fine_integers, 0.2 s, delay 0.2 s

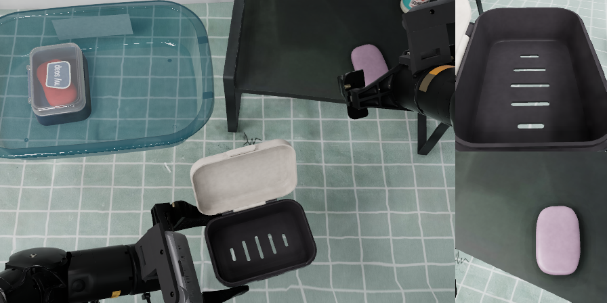R 361 -200 233, 61 19 -77, 26 -96 -3, 99. L 160 4 155, 20 -89 -41, -97 -22 1, 85. Camera -5 9 890, 38 -1 -93, -4 -100 0
36146,-19953,23306,-28285,-3646,-10046,9892,15967,393,15485,17110,-13505,10985,8545

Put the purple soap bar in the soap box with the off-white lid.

37819,-21181,22905,-28767,-2854,-10176,9980,15977,393,15489,17115,-13496,10986,4445
